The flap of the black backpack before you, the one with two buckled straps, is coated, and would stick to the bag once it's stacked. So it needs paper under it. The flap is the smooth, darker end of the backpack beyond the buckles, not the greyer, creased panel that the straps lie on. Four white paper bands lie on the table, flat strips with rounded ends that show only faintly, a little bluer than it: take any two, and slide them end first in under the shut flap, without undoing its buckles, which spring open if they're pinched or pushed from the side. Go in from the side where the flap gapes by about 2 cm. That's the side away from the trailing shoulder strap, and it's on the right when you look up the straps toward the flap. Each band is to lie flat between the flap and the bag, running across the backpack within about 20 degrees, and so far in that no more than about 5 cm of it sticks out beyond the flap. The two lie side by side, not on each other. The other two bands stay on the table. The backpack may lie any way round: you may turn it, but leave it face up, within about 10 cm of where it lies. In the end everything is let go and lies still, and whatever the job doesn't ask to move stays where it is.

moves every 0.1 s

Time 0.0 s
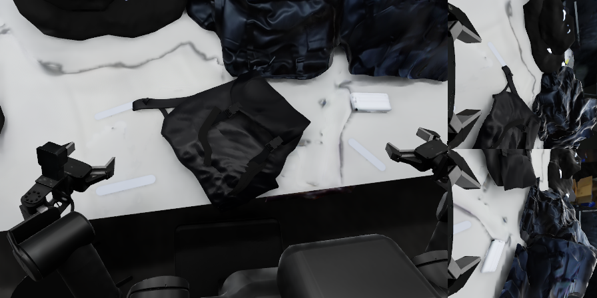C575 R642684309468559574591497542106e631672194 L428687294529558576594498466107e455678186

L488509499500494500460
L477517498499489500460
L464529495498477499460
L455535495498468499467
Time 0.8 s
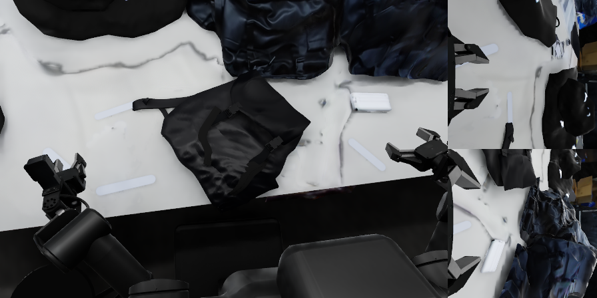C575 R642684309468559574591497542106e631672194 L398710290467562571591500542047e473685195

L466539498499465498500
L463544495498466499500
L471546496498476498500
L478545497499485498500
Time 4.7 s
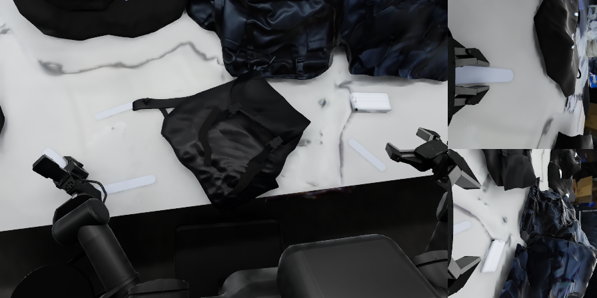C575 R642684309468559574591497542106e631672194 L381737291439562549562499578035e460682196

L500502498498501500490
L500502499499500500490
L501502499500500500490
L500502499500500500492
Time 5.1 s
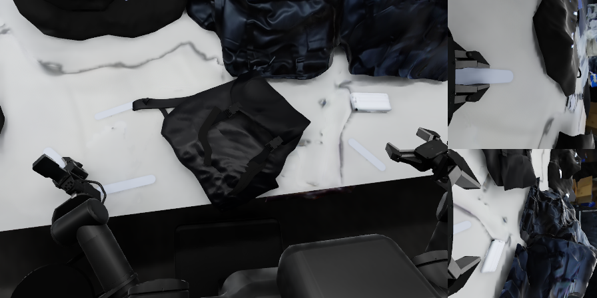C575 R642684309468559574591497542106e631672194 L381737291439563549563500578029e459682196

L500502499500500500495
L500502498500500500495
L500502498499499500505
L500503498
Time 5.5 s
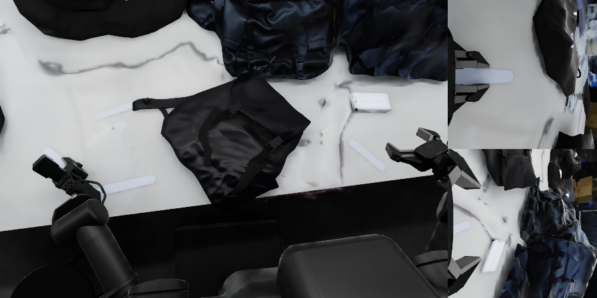C575 R642684309468559574591497542106e631672194 L381737291439562549563500578029e459682196

L501502499
L501502499
L501502499
R494501501500499500495 L502492499500500499507
R487502502500498500495 L503482499
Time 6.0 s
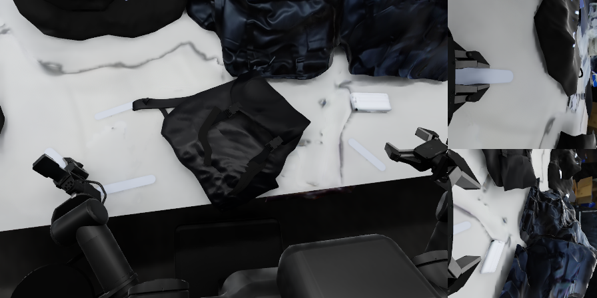C575 R641684309467559574591497542106e631672194 L382737291440564548563500578029e459682196

R477504503499495499494 L507463502501503501500
R471505504498494499494 L513451505501506502500e488493483
R464506505498491498494 L527448508501514502500e482488476
R459506506499489497494 L537449511501521502500
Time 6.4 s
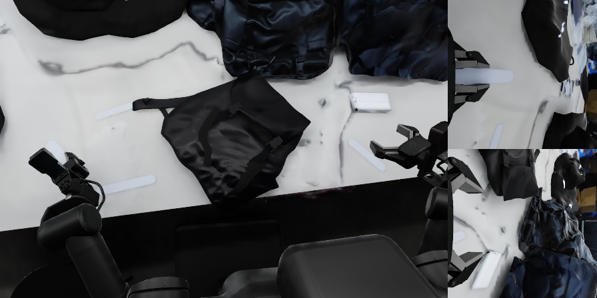C575 R628687310461561569586497551096e632671195 L392720293448564557574500568029e455679188

R457506506498487497494 L547458512501525502500
R456506506498485497494 L551464512501527502500
R457506506498484497494 L557473512500530501500
R456506506497484497494 L559476513500532502500
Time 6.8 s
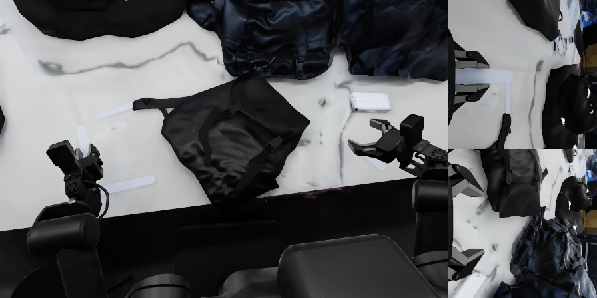C575 R611689312451565558574495568089e637670200 L414708298475564573594499533029e446671180

R457507506497484496494 L561481513500534502500
R457507506497483496494 L562484513501535501500
R457507506497482496494 L560487513501536501500e466475508
R458506507497482496494 L560490512500536502500e467477518
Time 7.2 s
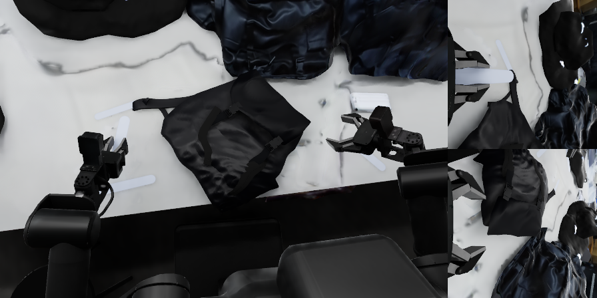C575 R596692314443569545558495581082e642667210 L436703303509564577599499489029e434662179

R458506507497483497494 L561491513500535502500
R458506507498483497494 L560491514501536501500
R457506507498483496494 L560492513501536500500
R458506507498483496494 L560494513501536501500
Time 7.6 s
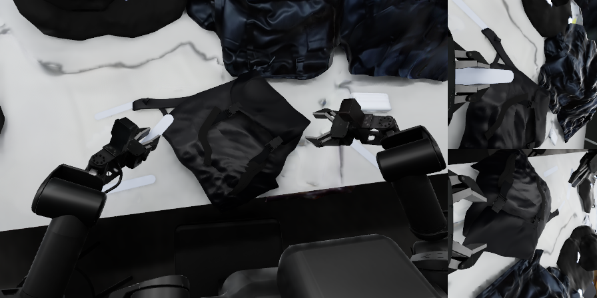C575 R576695316438574525534497594073e643665227 L464700308550564558577499436029e421653195

R458505507498484497494 L562494514501535501500
R459505507498485497494 L562494515501534501500
R459505507498487497494 L563493516502533500500
R460505507499489497494 L564493518502531499500
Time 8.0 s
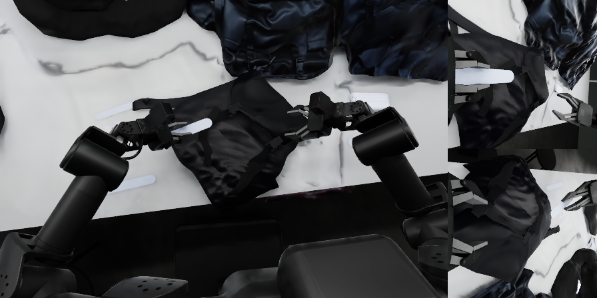C575 R561698318438577510515498599066e637664241 L488700313571565527537498407029e422654218

R465504506499491498494 L565494517502527499500
R470503505499492499494 L564493516502525499500
R476502504499494499494 L556494513502520499500
R479502503499496499494 L548495513502515499500e535510536
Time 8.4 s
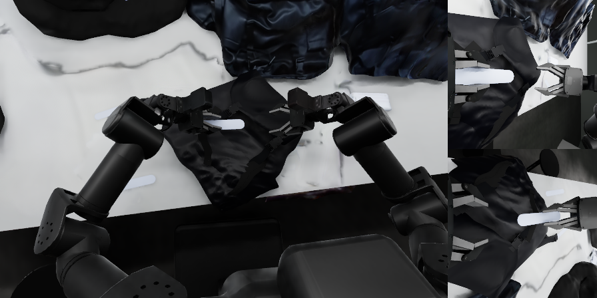C575 R549699319438579503505500600058e631664250 L511699318576565504506499400029e434660237

R485502503500497500494 L535497510501510499500e527507525
R489502502500498500494 L527497507501507499500
R495501501 L512497505501503500500
R497500500 L506497502
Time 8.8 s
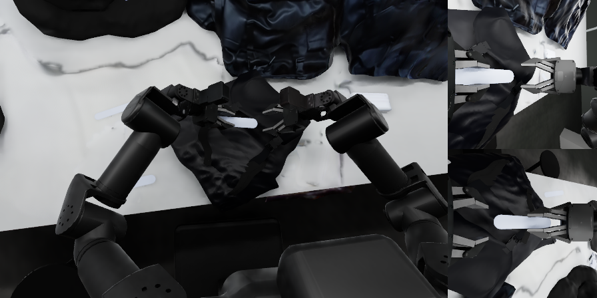C575 R546700320438579502503500600051e628664252 L519699320576565497498499400029e441661244

L502498501
L502498501
L502498501
L502498501
L502498501
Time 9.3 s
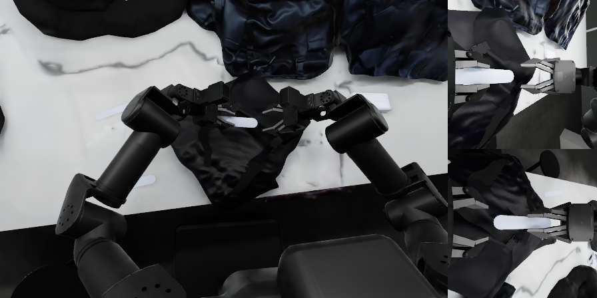C575 R546700320438579502503500600051e628664252 L519699320576564498498499400029e441661244

hold
hold
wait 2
R492501500500500500494
R485503500500500500494
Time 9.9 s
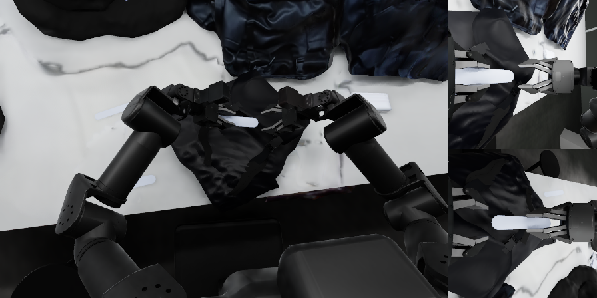C575 R544700320439579502503500600048e626665253 L520698320577564498498499400029e441661244

R478504500500500500495
R478504501
R481503501
R486503501
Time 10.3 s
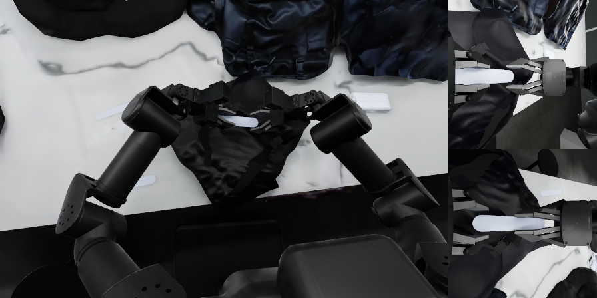C575 R537701320439579501503500600045e621666255 L520698320577564498498499400029e441661244

R493501501500500500494
R497500501500500500494
R500500501500500500488
R500500500500500500488
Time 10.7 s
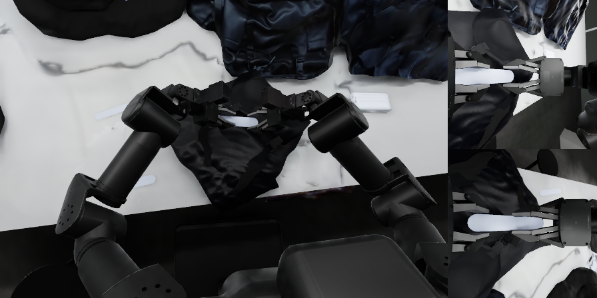C575 R535702320439579501503500600035e620666255 L520698320577564498498499400029e441661244

R500500500500500500488
R500500500500500500489
R500500500500500500492
R500500500500500500494
